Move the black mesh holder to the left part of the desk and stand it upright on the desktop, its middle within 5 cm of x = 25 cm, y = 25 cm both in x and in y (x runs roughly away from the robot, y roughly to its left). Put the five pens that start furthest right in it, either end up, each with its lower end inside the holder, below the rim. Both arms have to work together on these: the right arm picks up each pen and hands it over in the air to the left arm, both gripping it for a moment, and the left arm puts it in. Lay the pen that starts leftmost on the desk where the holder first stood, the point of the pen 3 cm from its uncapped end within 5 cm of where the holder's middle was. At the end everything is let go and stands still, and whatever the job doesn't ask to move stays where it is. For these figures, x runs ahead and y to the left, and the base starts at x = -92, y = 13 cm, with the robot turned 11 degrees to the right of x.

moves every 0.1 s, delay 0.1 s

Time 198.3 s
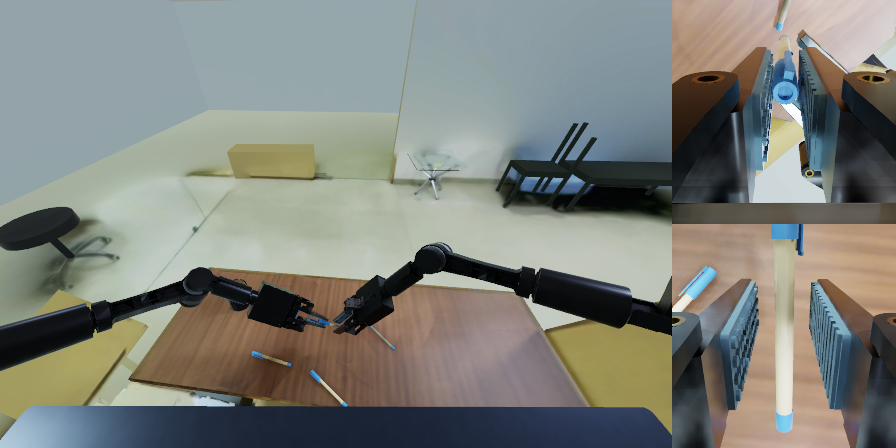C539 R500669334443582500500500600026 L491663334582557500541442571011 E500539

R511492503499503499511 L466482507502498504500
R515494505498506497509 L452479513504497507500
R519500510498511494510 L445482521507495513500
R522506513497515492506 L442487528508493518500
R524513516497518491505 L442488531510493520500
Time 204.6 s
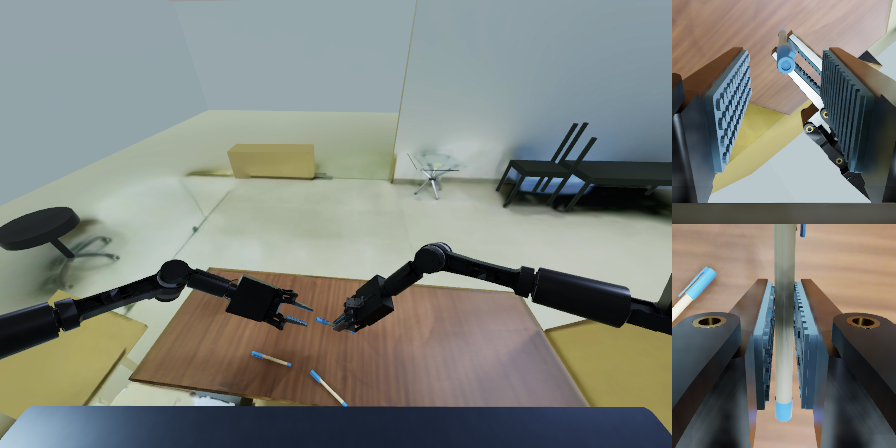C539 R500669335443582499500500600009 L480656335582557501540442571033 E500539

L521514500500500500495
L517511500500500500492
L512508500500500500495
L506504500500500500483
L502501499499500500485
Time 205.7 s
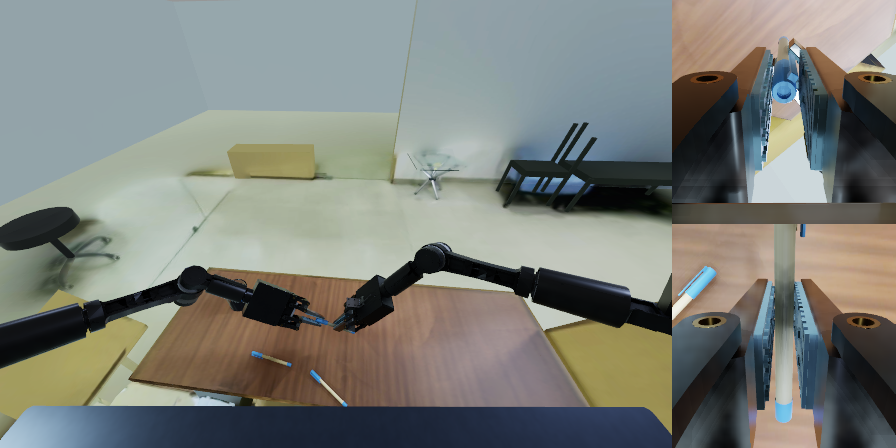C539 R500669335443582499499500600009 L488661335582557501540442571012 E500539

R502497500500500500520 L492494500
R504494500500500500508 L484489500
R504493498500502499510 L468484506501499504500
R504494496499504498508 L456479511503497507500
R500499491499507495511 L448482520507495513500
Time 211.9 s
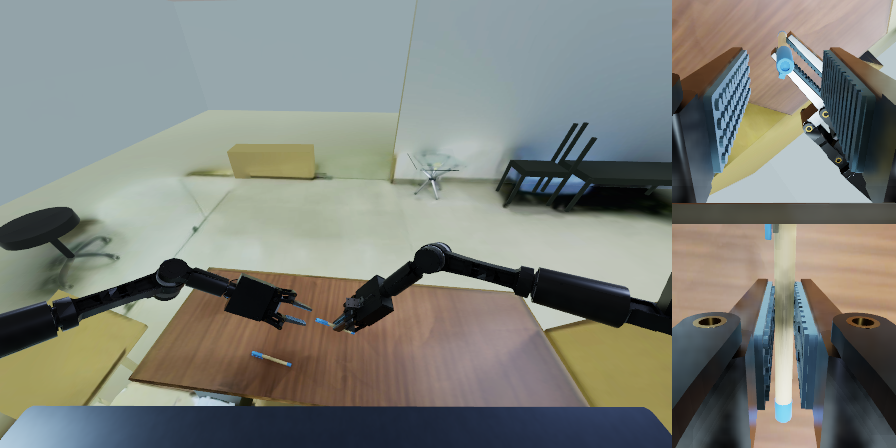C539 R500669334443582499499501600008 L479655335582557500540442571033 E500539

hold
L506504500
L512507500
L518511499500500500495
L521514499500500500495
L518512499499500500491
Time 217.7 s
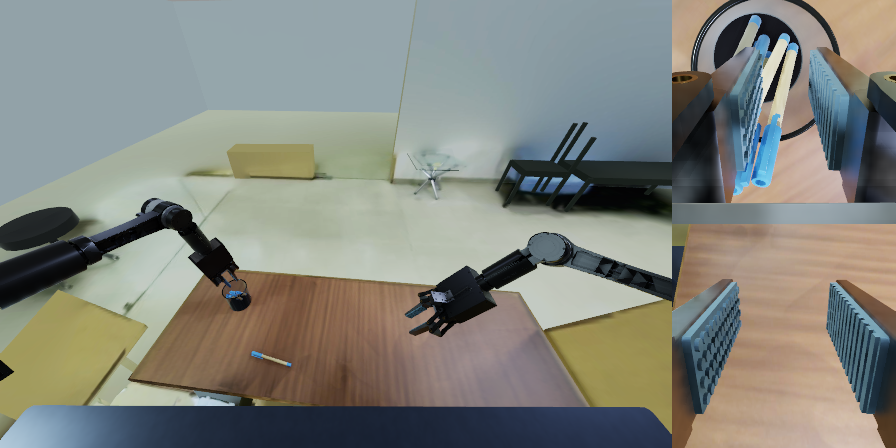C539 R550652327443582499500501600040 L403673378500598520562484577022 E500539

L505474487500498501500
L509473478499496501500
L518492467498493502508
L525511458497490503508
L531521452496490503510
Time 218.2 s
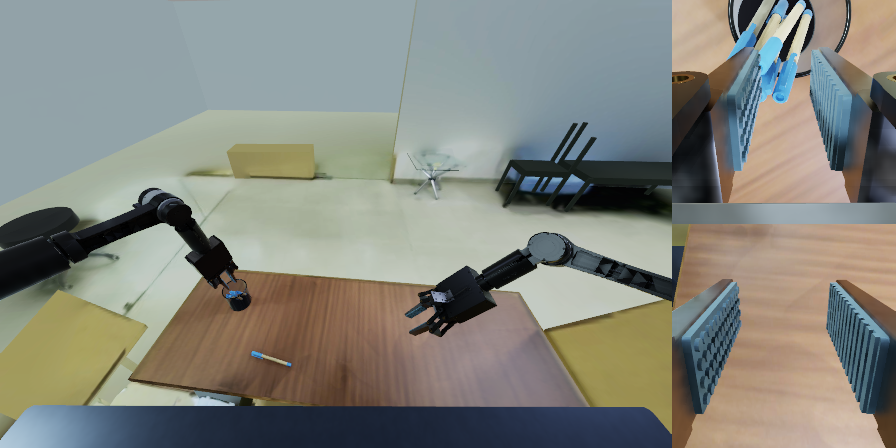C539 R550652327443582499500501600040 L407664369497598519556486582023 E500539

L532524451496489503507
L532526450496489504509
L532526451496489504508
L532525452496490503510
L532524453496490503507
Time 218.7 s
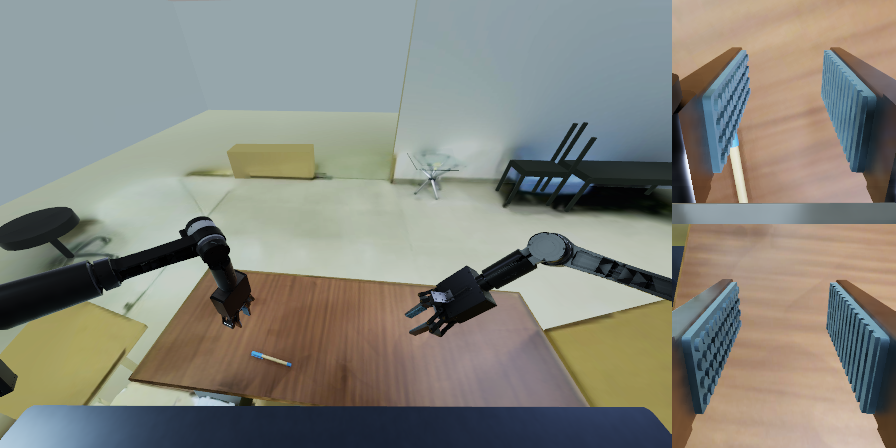C539 R550652327443582499500501600040 L425678341487599509534496594035 E500539

L524518465497493503507
L516512476498496502505
L507506489
L502502497
hold
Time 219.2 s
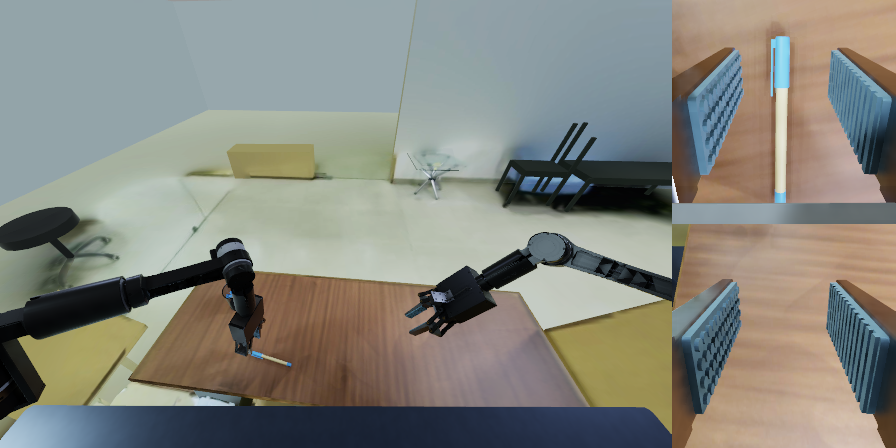C539 R550652327443582499500501600040 L434685328483598504524500597040 E500539

hold
L509508497499500496500
L517516494499500493500
L524527491498500490496
L530535489496500488500
L520532492497500492489
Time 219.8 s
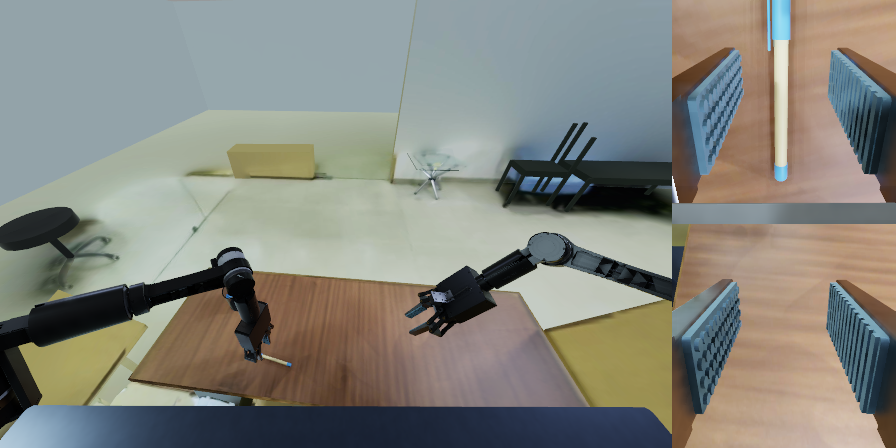C539 R550652327443582499500501600040 L443693326494600502525500597039 E500539

L508527496499500497491
L502518499500500499489
L501510499500500499494
L501504500500500500483
L500501500500500500487
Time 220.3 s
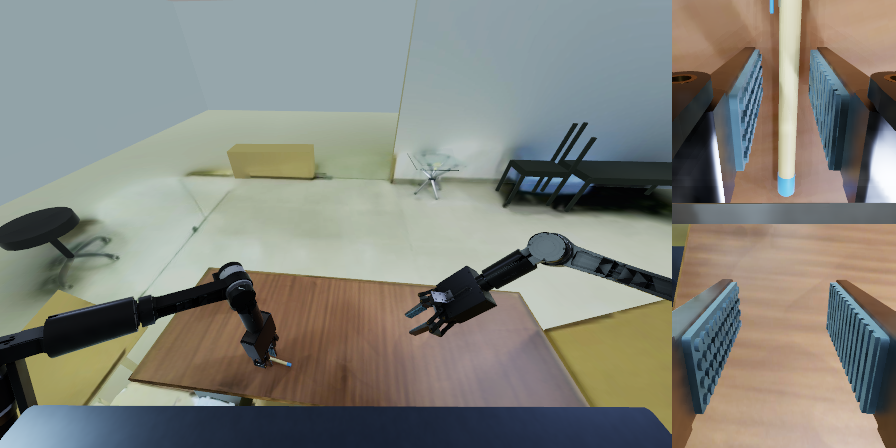C539 R550652327443582499500501600040 L446703324500600500525500597019 E500539

L500499500500500500493
hold
hold
hold
hold
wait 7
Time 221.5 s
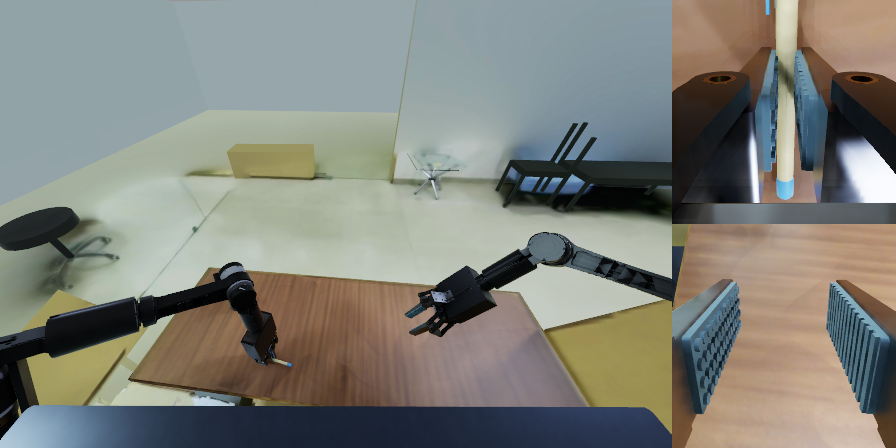C539 R550652327443582499500501600040 L446704324500600500525500597007 E500539

hold
L500491500
L500482500
L502476514502500499500
L502475527503500499500
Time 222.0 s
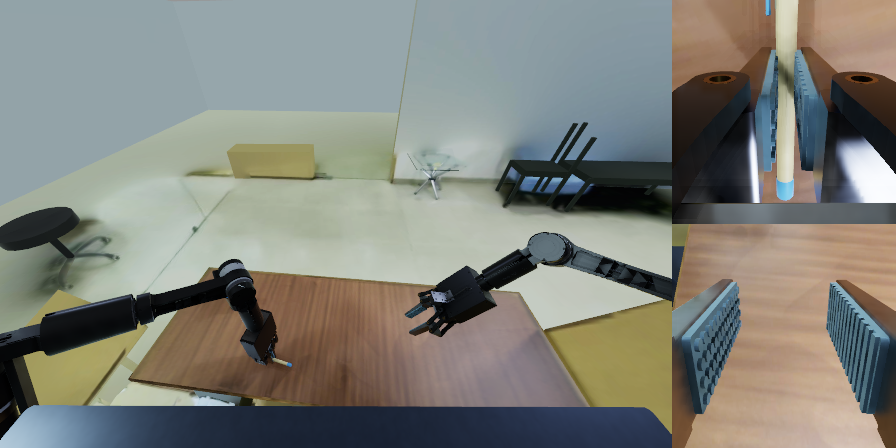C539 R550652327443582499500501600040 L447699324500600500526500597007 E500539

L505484544505500498500
L507494559507500497500
L508498564507500497500
L508498563507499497500
L509497563508499497500
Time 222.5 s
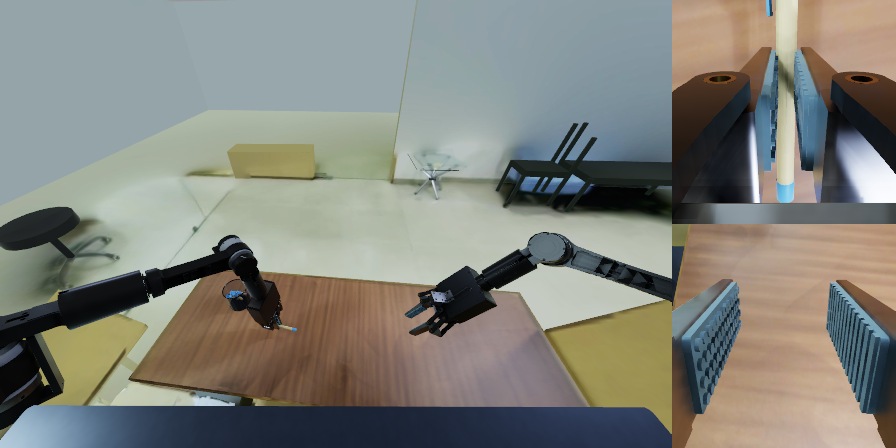C539 R550652327443582500500501600040 L448694351504599510525489596007 E500539

L509497563508500497500
L509500559507500497500
L509503554506500497500
L507507533504500498500
L504510514
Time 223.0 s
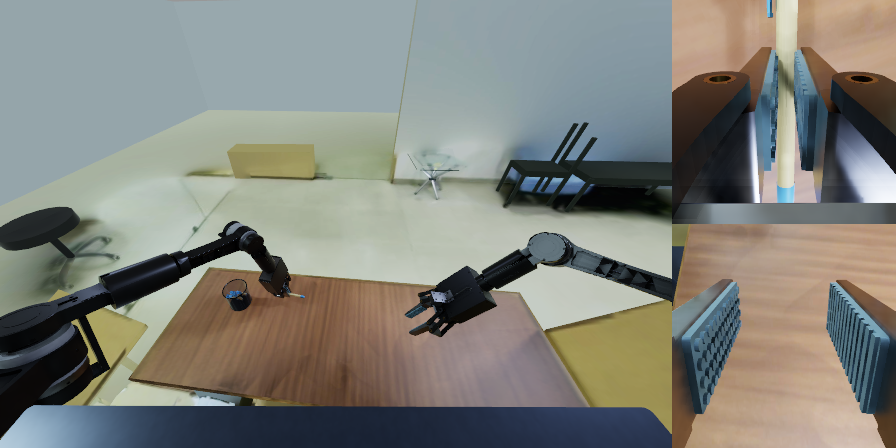C539 R550652327443582500500501600040 L451694381508597523524476594007 E500539

L502507504
L501502501
hold
hold
hold
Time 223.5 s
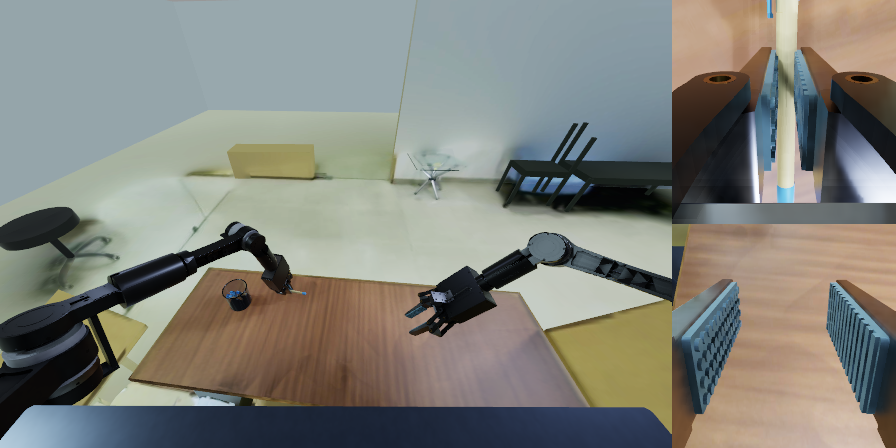C539 R550652327443582500500501600040 L452695384509597524524474594007 E500539

hold
L500502500
L500504500
L500507499
L500510500
L500511500
L501510500
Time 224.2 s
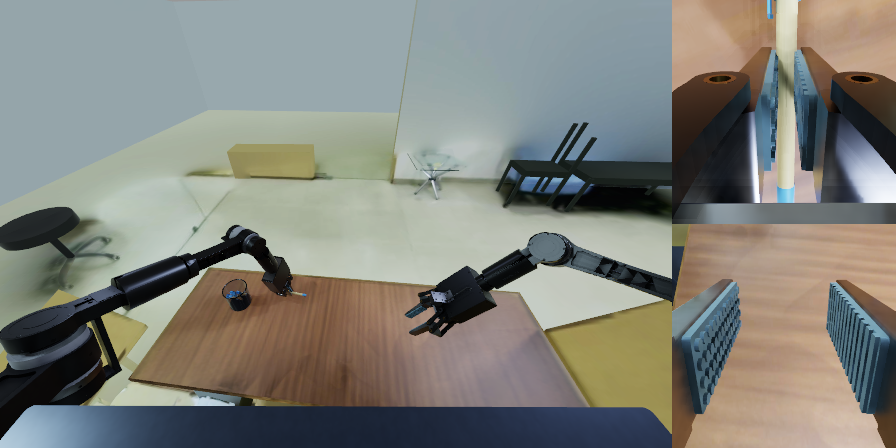C539 R550652327443582500500501600040 L452699384509597524523474594007 E500539

L501508499
L501506499
L500503500500500499518
L500500500500500499518
L500499500500500500514
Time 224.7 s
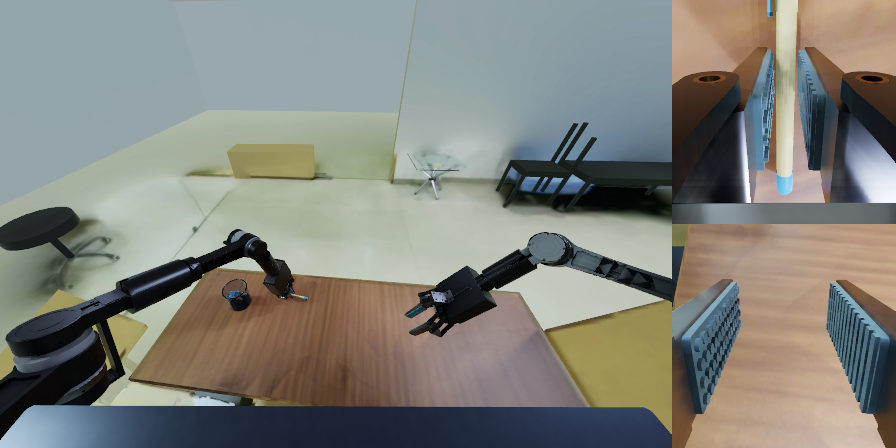C539 R550652327443582500500501600040 L453702384510597524524474594016 E500539

L500500500500500500505
hold
hold
L500491500500500500506
L500482500500500500506
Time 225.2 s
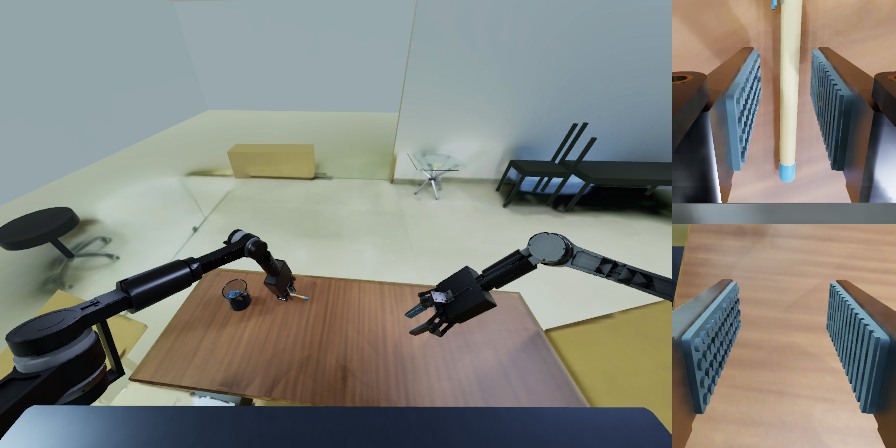C539 R550652327443582500500501600040 L454701383510597524524474594024 E500539

L495470494499500501513
L491461488498500501511
L483464474497500501511
L477470462496500502506
L471475455495500503505
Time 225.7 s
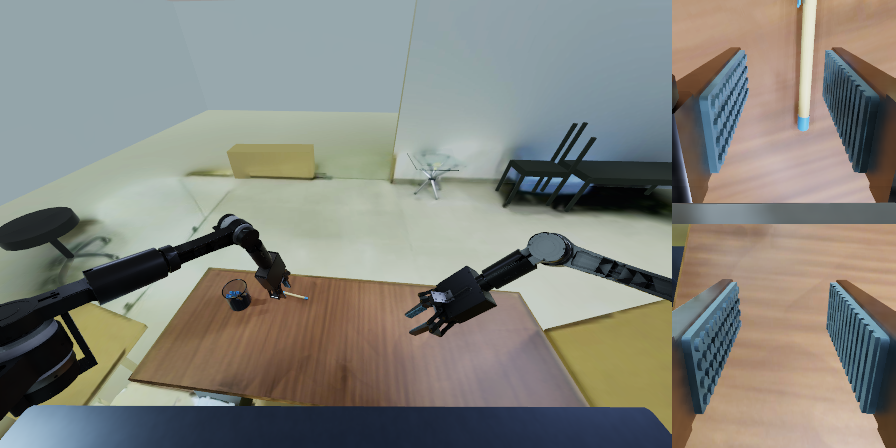C539 R550652327443582499500501600040 L450686374509598520525478594036 E500539

L471478452494500503500
L470478451494500503500
L470478450494500502500
L470478450494500502500
L471478451494500503500
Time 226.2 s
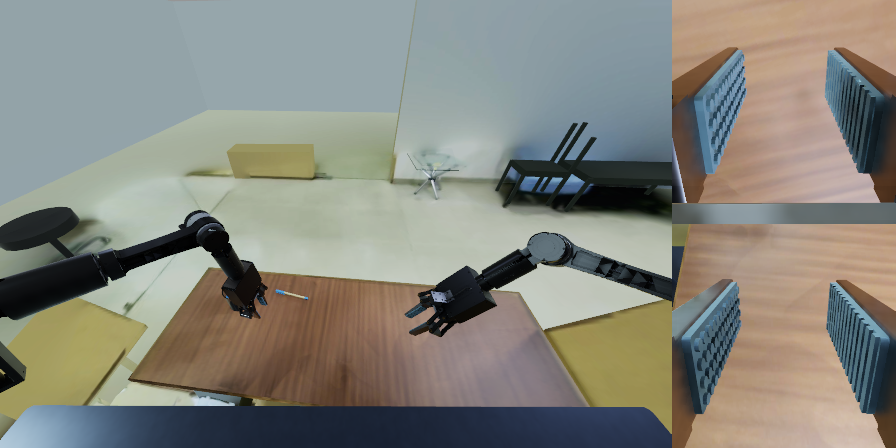C539 R550652327443582499500501600040 L435674348504600509526490596037 E500539

L473480453494500503505
L474481456495500502505
L481485468497499501505
L487490479498499501500
L494496490
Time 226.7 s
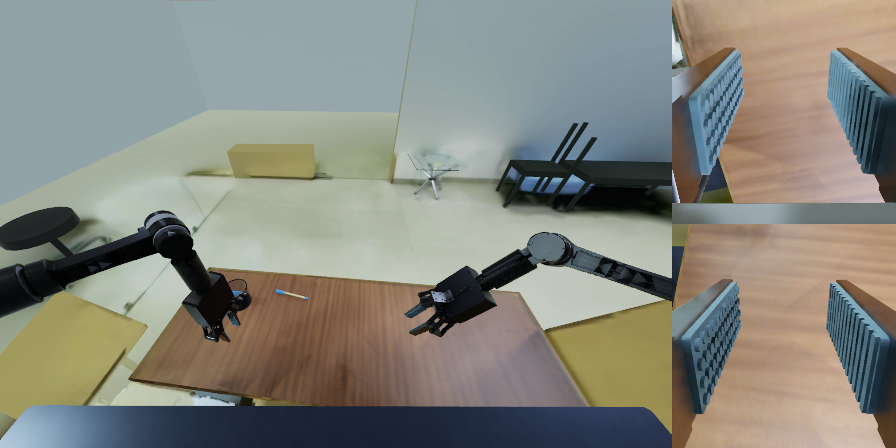C539 R550652327443582499500501600040 L423664327500600501526499597040 E500539

L498499498
hold
hold
hold
hold
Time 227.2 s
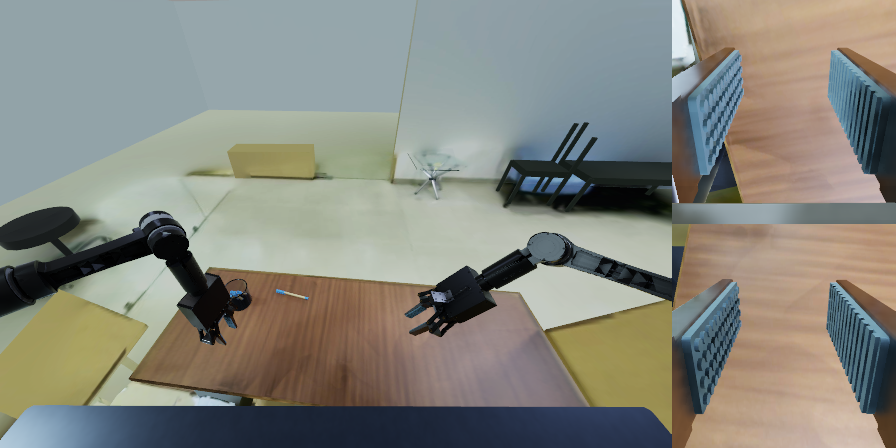C539 R550652327443582499500501600040 L422664326500600500526500597040 E500539

hold
hold
hold
hold
hold
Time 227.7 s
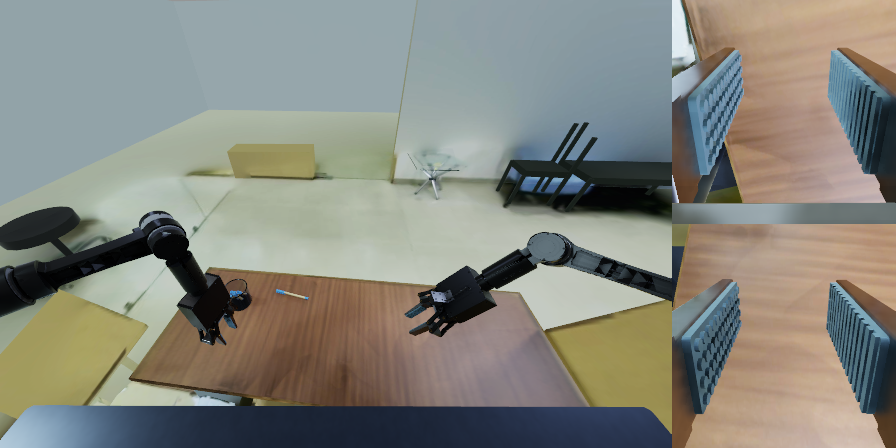C539 R550652327443582499500501600040 L422664326500600500526500597040 E500539

hold
hold
hold
hold
hold
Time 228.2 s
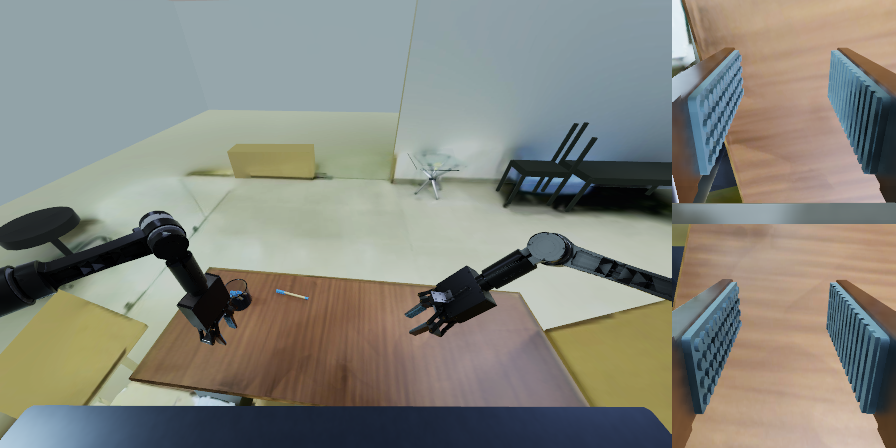C539 R550652327443582499500501600040 L422664326500600500526500597040 E500539

done
